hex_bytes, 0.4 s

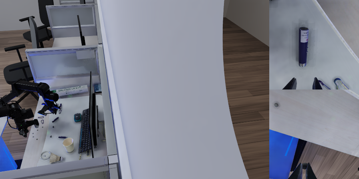R -747 1161 1011, -2 100 -1, 51 0 -86, 7. L -630 1191 1272, 13 99 0, -90 12 42, 22. Camera 1305, 0 60 80, 100 0 0

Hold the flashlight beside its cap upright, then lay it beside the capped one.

800800800800800800FFF8227F48257ED809847BFD
